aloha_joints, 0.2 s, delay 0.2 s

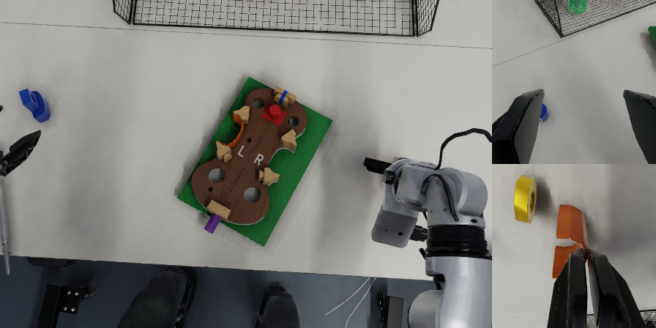R joints -72 -51 50 39 -74 -71 33, 350 -217 39, 26 -1 -97, 3 100 0, 3. L joints 14 69 47 -12 -54 50 -38, 281 307 171, 81 -29 -50, -34 -94 0, 60. Camera 144 -33 823, 22 5 -97, 21 -98 0
[0.250, 1.200, 0.818, -0.210, -0.939, 0.868, -0.672, 0.73, -1.249, -0.891, 0.867, 0.688, -1.284, -1.231, 0.576, 0.04]

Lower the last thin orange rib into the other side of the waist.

[0.250, 1.200, 0.818, -0.210, -0.939, 0.868, -0.672, 0.74, -1.248, -0.892, 0.869, 0.681, -1.282, -1.229, 0.577, 0.01]
